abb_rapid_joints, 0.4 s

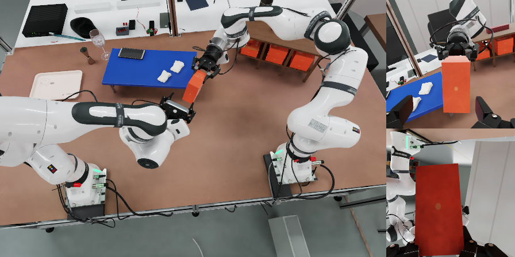R joints -27 53 67 -106 36 94 53, 309 -84 341, -86 52 -1, -51 -85 -17, 50. L joints -47 -12 -41 -141 87 127 -114, 201 -3 348, 87 -38 -31, -46 -85 -25, 88. Camera -320 -10 1136, 43 -3 -90, -10 -99 -2
T_ROB_R: MoveAbsJ [-26.9,52.9,66.5,-105.7,35.5,93.5,52.6], vmax, fine, tool0;
T_ROB_R: g_MoveTo 49.9;
T_ROB_L: MoveAbsJ [-47.1,-11.8,-41.2,-141.3,87.5,126.6,-113.7], vmax, fine, tool0;
T_ROB_L: g_MoveTo 88.3;

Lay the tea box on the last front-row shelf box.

T_ROB_R: MoveAbsJ [-26.7,53.4,66.6,-105.6,35.6,93.6,52.7], vmax, fine, tool0;
T_ROB_R: g_MoveTo 12.6;
T_ROB_L: MoveAbsJ [-43.1,-2.4,-40.9,-136.2,98.1,126.6,-119.0], vmax, fine, tool0;
T_ROB_L: g_MoveTo 88.7;
